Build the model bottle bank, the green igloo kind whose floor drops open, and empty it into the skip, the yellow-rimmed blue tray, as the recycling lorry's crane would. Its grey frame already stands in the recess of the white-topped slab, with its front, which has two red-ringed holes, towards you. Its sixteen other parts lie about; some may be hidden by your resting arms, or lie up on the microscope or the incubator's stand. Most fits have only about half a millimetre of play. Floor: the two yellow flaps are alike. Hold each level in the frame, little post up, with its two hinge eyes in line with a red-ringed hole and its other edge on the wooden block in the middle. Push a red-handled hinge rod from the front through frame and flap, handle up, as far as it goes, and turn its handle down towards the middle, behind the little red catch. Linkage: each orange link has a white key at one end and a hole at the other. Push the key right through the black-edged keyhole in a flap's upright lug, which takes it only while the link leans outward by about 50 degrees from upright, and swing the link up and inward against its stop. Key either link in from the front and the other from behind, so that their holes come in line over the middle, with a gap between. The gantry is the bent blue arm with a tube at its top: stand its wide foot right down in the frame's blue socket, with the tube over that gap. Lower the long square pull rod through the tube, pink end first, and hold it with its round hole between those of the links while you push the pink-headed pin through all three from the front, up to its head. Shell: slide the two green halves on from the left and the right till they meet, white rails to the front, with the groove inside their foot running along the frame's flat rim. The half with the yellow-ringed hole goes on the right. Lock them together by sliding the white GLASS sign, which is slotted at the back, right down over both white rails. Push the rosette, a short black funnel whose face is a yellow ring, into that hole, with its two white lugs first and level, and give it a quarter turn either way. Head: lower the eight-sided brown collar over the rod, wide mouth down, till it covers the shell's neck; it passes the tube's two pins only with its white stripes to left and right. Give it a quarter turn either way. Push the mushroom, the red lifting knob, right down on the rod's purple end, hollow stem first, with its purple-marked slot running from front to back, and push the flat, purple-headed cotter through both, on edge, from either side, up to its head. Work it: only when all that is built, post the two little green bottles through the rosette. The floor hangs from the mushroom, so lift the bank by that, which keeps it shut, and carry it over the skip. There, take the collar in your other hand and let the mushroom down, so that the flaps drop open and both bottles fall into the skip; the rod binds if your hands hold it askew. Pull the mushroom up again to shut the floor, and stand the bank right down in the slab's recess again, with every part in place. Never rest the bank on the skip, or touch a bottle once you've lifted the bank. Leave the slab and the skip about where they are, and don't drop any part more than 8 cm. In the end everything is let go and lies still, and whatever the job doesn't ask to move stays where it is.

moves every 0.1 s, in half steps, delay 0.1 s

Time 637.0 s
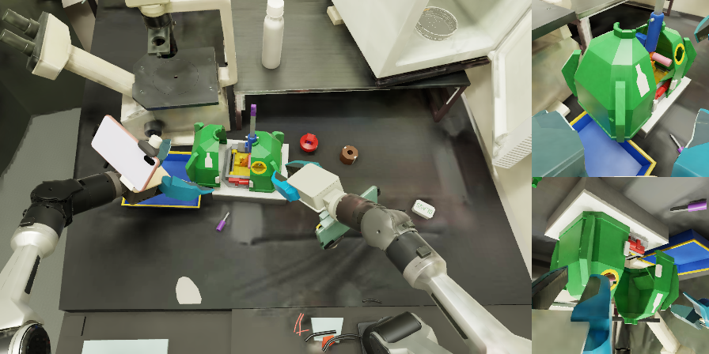C562 R518676349450565558426502433025 L470677355567548557566499424009

L499496502
hold
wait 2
L502506501
L503514499502498501500
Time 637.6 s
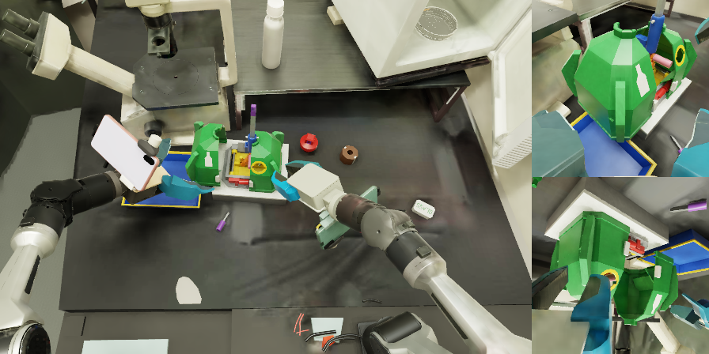C562 R518676349450565558426502433025 L470677355567547558566499425009

L504520500
L504520500
L504514500
L506510501
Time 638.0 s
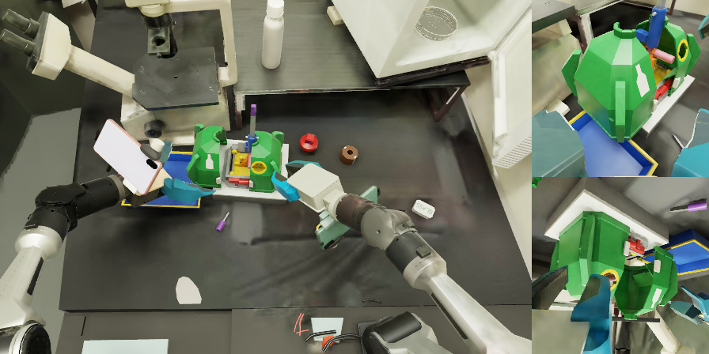C562 R518676349450565558426502433025 L470680355566547559567500425009

L509508501
L510506499
L511506497
L510506499
